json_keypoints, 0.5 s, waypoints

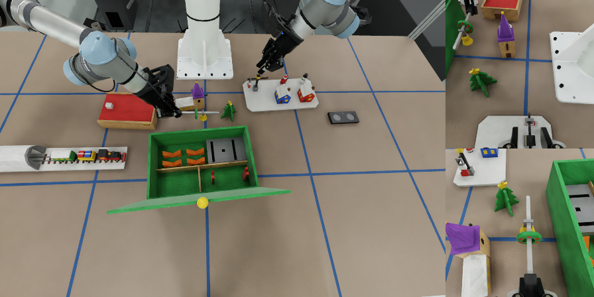R 379 -107 101, 0 47 -88, 100 -1 0, 17. L 202 220 142, 3 -51 -86, -100 -5 0, 32. Camera 804 7 707, -41 7 -91, 6 100 5
{"right": {"points": [379.3, -164.1, 206.9, 361.2, -107.3, 101.2, 397.7, -107.7, 101.1]}, "left": {"points": [199.2, 280.7, 245.0, 176.4, 218.3, 141.7, 228.0, 221.0, 141.7]}}

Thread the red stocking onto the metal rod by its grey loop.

{"right": {"points": [379.4, -164.1, 206.9, 369.4, -107.4, 101.2, 389.5, -107.5, 101.1]}, "left": {"points": [194.4, 283.9, 238.9, 172.0, 222.3, 135.1, 223.7, 225.4, 135.1]}}
